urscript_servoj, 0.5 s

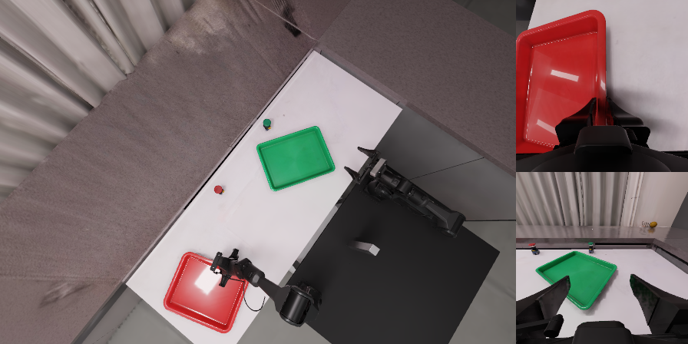R joints 1 -1 2 -8 14 9, 182 -291 165, 98 -1 -19, -1 -100 -1, 100. L joints 8 105 -52 46 24 -42, 359 411 41, 33 38 -86, 25 -92 -31, 15. Camera 347 167 1273, 11 -15 -98, -80 -60 0
servoj([0.0210, -0.0093, 0.0395, -0.1358, 0.2454, 0.1611]) # right
rq_move(0) # right
servoj([0.1421, 1.8296, -0.9101, 0.7945, 0.4145, -0.7381]) # left
rq_move(215) # left

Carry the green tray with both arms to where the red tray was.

servoj([0.1348, 1.8464, -0.9086, 0.8427, 0.3917, -0.7885]) # left
rq_move(166) # left
